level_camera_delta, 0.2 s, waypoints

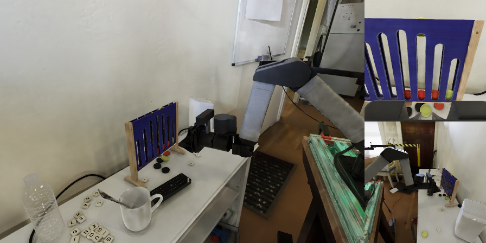R -1 394 658, -84 10 54, 54 -1 84, 16. Camera 504, 0 41 91, 100 0 0

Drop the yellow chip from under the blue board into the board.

R491545504496501497499
